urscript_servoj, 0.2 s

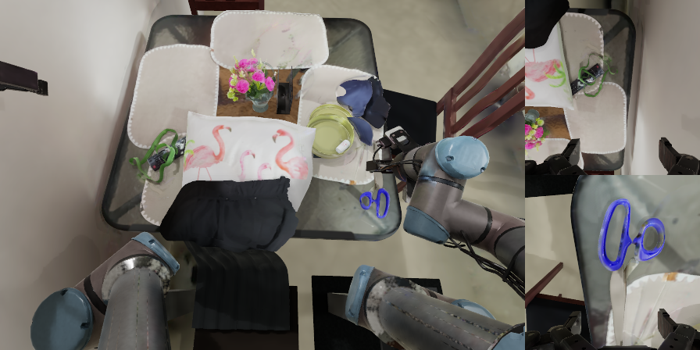R joints 70 -99 151 -160 -84 -15, 392 -345 62, 34 -3 -94, 7 100 0, 88. L joints -45 -53 -112 -86 71 42, 369 424 409, 46 -1 -89, 0 100 -1, 88. Camera 74 5 760, 39 1 -92, 3 -100 0
servoj([1.2207, -1.7254, 2.6271, -2.8008, -1.4739, -0.2534]) # right
rq_move(0) # right
servoj([-0.7896, -0.9212, -1.9486, -1.4976, 1.2394, 0.7279]) # left
rq_move(0) # left

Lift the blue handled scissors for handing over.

servoj([1.2347, -1.7118, 2.6482, -2.8335, -1.4819, -0.2384]) # right
